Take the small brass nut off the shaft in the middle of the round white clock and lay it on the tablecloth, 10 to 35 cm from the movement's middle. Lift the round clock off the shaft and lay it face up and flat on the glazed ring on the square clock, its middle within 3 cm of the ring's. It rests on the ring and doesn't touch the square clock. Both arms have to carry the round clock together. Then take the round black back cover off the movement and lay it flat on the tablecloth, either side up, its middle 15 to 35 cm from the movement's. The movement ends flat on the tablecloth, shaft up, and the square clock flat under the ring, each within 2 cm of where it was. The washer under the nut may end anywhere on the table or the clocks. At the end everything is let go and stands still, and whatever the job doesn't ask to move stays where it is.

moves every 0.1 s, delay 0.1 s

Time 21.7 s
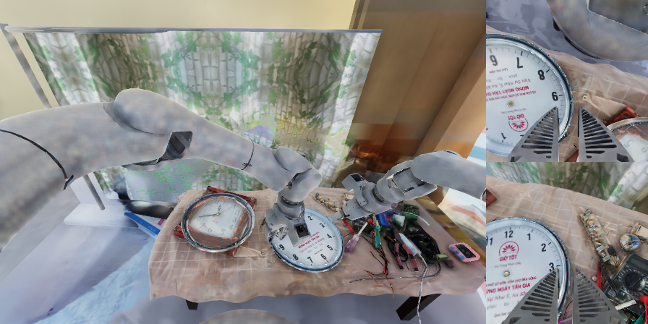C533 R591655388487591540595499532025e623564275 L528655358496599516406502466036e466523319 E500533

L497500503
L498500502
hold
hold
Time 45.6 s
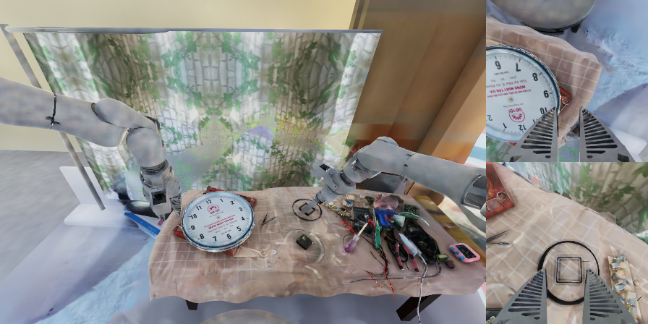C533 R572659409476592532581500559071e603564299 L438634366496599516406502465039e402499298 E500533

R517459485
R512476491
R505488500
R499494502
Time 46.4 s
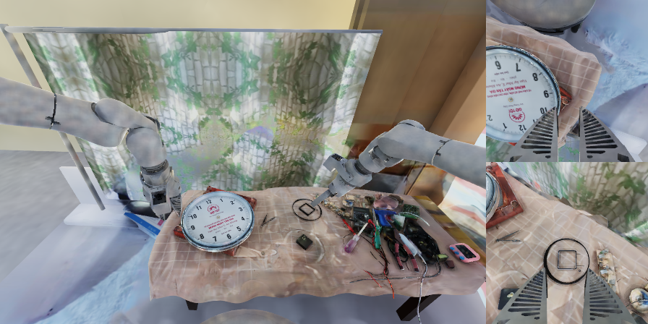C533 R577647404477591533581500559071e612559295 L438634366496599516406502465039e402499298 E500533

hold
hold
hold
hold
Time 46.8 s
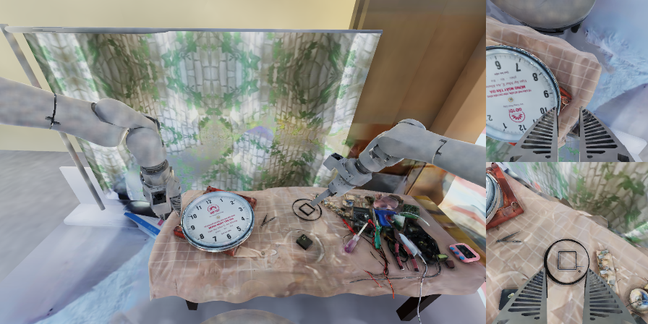C533 R577646405476591533581500559071e612559295 L438634366496599516406502465039e402499298 E500533

hold
hold
hold
hold
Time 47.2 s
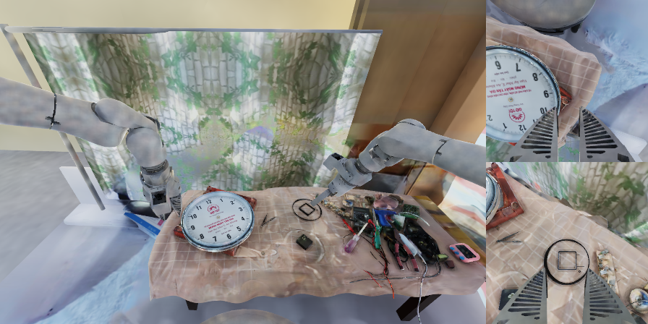C533 R577646405476591533581500559071e612559295 L438634366496599516406502465039e402499298 E500533

hold
hold
hold
hold
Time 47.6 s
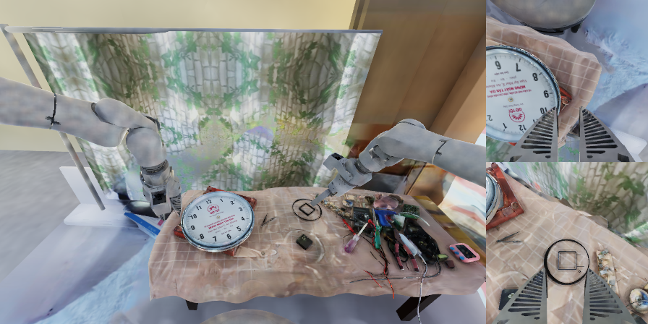C533 R577646405476591533581500559071e612559295 L438634366496599516406502465039e402499298 E500533

hold
hold
hold
hold
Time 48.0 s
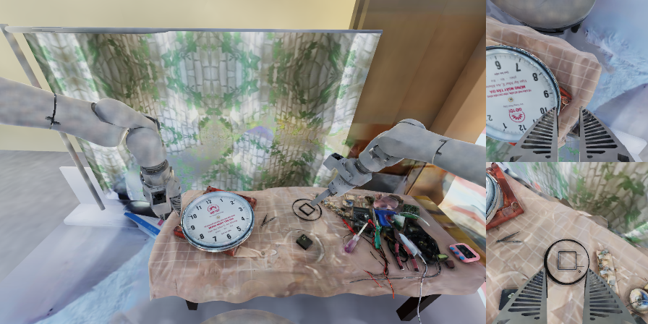C533 R577646405476591533581500559071e612559295 L438634366496599516406502465039e402499298 E500533

done
